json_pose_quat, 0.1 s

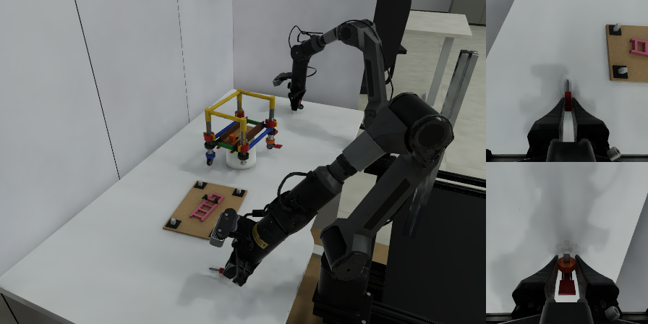R 328 -484 28, 2 -1 -100, 1 -100 1, 27. L 207 371 31, 52 8 -85, 17 -98 1, 11. Camera -31 842 643, 34 -77 -55, -91 -41 0
{"right": {"position": [0.328, -0.484, 0.028], "rotation": [0.006, 1.000, 0.007, 0.011], "gripper": 0.027}, "left": {"position": [0.207, 0.371, 0.031], "rotation": [0.019, -0.958, -0.086, -0.272], "gripper": 0.011}}

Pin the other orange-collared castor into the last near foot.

{"right": {"position": [0.333, -0.485, 0.059], "rotation": [0.040, 0.997, 0.007, 0.071], "gripper": 0.016}, "left": {"position": [0.207, 0.373, 0.060], "rotation": [0.019, -0.956, -0.089, -0.279], "gripper": 0.001}}
